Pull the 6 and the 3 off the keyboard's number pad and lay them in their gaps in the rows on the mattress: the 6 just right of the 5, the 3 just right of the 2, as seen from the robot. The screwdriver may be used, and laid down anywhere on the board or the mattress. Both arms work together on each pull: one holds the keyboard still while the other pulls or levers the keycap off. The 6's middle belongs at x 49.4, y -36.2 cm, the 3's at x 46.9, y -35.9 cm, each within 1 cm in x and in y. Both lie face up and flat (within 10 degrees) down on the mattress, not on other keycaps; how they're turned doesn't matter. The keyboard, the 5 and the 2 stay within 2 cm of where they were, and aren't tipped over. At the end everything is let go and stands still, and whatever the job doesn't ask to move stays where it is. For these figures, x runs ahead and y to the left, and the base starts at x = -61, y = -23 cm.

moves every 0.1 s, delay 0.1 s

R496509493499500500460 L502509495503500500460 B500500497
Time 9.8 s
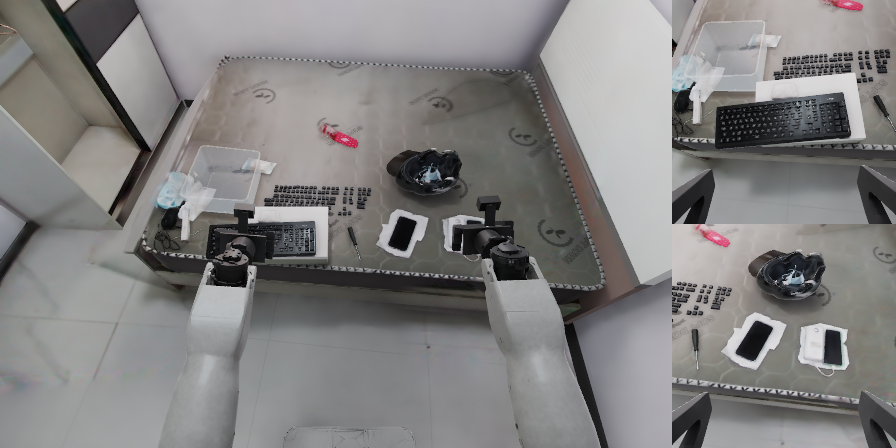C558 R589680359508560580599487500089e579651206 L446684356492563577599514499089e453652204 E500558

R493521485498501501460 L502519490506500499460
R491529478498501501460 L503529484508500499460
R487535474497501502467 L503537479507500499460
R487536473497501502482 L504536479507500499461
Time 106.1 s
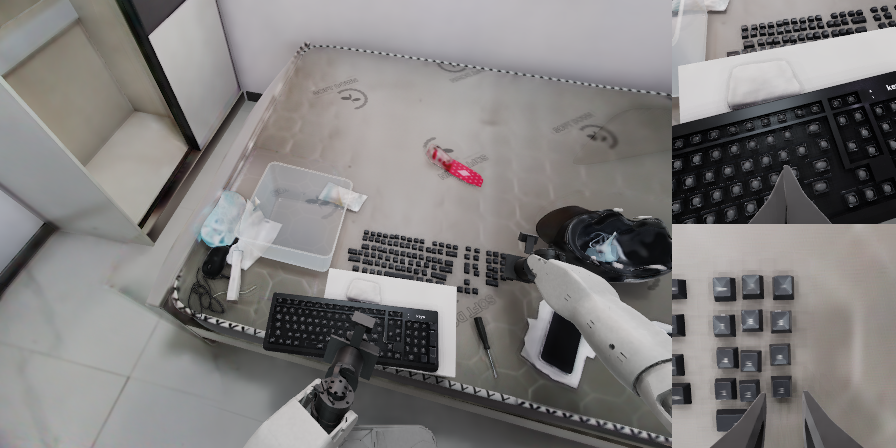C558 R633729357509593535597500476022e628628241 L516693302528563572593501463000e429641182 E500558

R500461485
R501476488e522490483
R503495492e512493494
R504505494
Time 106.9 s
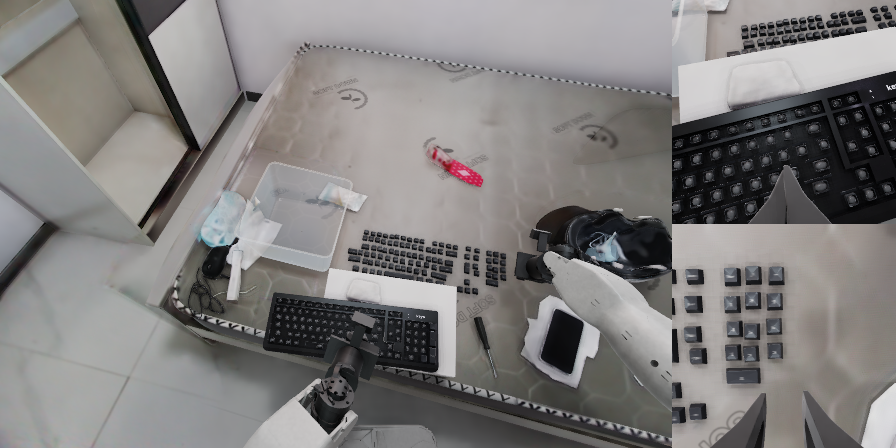C558 R634719352509594534597499477022e636625235 L516693302528563572593501463000e429641182 E500558

hold
hold
hold
hold
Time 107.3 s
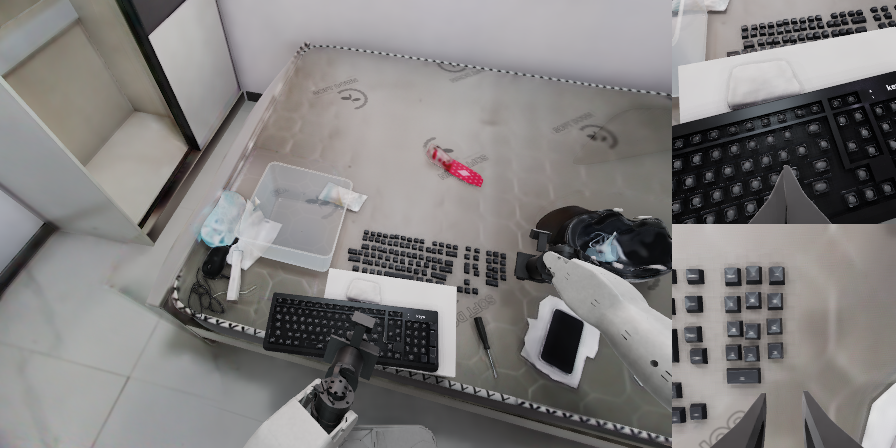C558 R634719352509594534597499477022e636625235 L516693302528563572593501463000e429641182 E500558

hold
hold
hold
hold
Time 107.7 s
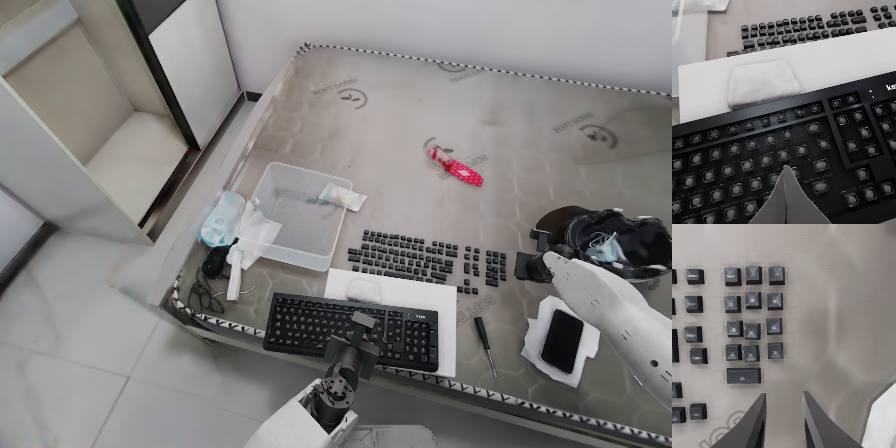C558 R634719352509594534597499477022e636625235 L516693302528563572593501463000e429641182 E500558

hold
hold
hold
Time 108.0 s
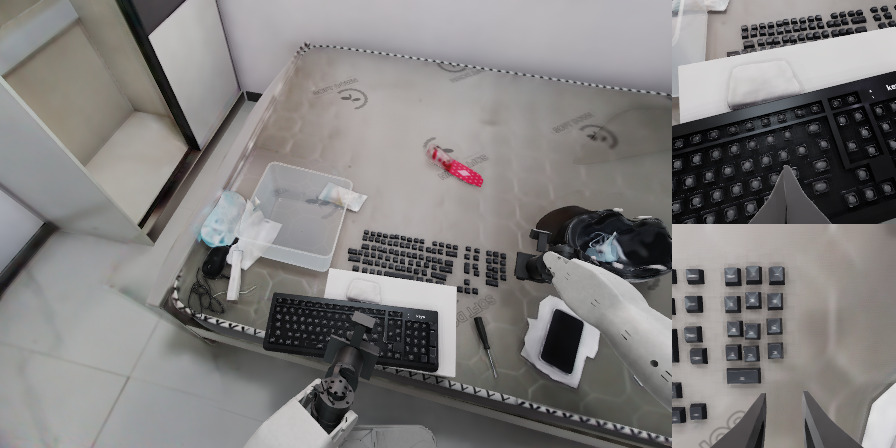C558 R634719352509594534597499477022e636625235 L516693302528563572593501463000e429641182 E500558

hold
hold
hold
hold
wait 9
done
